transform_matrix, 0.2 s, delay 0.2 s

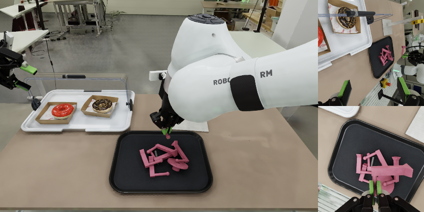R 357 -20 162, 14 16 -98, 41 -91 -9, 8. L 492 430 254, 2 -81 -58, -13 -58 81, 88. Camera -56 14 581, 79 -2 -62, -1 -100 2
right matrix: 0.900 0.412 0.145 0.357 0.389 -0.907 0.164 -0.020 0.199 -0.091 -0.976 0.162; gripper: 0.008
left matrix: 0.991 -0.130 0.023 0.492 -0.056 -0.577 -0.815 0.430 0.119 0.807 -0.579 0.254; gripper: 0.088

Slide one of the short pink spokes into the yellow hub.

right matrix: 0.999 0.016 0.052 0.442 -0.004 -0.927 0.376 -0.042 0.054 -0.376 -0.925 0.250; gripper: 0.000
left matrix: 0.991 -0.130 0.024 0.492 -0.056 -0.577 -0.815 0.431 0.120 0.806 -0.579 0.254
